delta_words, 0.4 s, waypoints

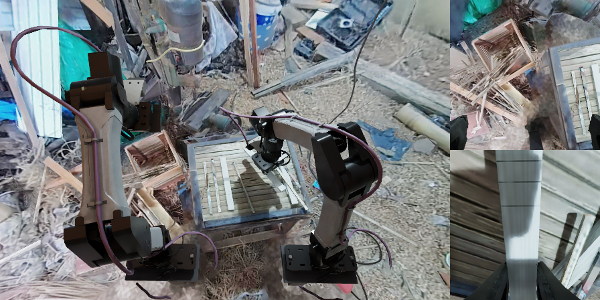R 136 807 426, 1 100 -6, 83 3 56, 20. L -227 554 434, 1 89 46, 100 0 -2, 90. Camera 869, -1 85 53, 100 1 0

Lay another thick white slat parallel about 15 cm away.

R right 13 down 9 near 13 tipaway 3 cw 23 tipleft 1 close 13 L right 0
